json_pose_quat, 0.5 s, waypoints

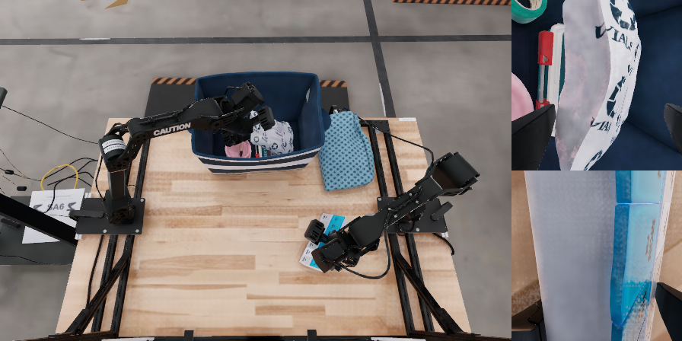R -100 -195 31, 14 28 -95, 47 83 31, 57. L 233 6 173, 29 -52 -80, 10 -82 56, 74. Camera -303 13 1024, 42 0 -91, 0 -100 -1
{"right": {"position": [-0.100, -0.195, 0.031], "rotation": [0.033, 0.251, 0.955, 0.153], "gripper": 0.057}, "left": {"position": [0.233, 0.006, 0.173], "rotation": [0.286, 0.946, 0.091, 0.126], "gripper": 0.074}}

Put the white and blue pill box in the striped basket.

{"right": {"position": [-0.096, -0.190, 0.038], "rotation": [0.033, 0.248, 0.956, 0.151], "gripper": 0.032}}
